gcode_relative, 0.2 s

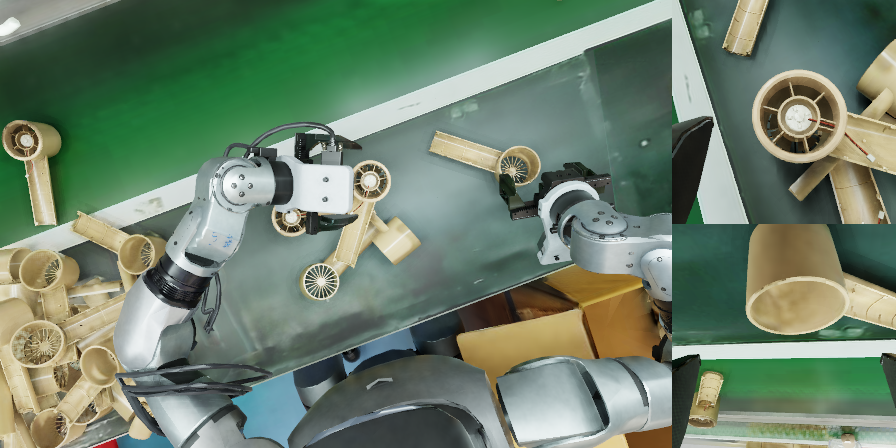R 195 -287 101, 46 -17 -87, 19 98 -8, 80. L 261 -48 129, -21 -75 -63, -91 38 -15, 82. Camera 222 -10 699, -1 0 -100, -33 -94 0

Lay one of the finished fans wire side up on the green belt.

T1 G91 G1 X0.1 Y0.0 Z0.5 A0.0 B0.0 C0.0 S79.9
